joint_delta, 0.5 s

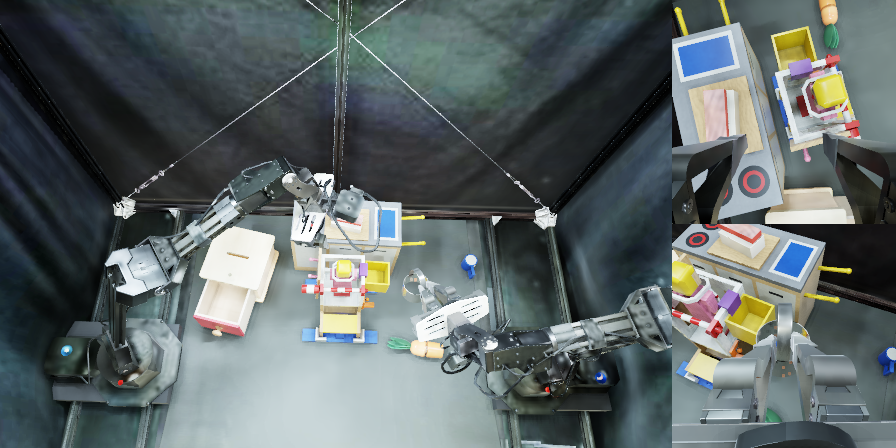R joints 11 -27 33 -51 76 -90, 114 -184 290, 71 32 -63, 39 -92 -3, 11. L joints 33 22 -41 -17 91 45, 227 16 309, -10 -39 -91, -96 28 -1, 59. Camera -214 14 1245, 44 -1 -90, 2 -100 2

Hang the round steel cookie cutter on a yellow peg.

R351447501539468384489 L586554491440439554501
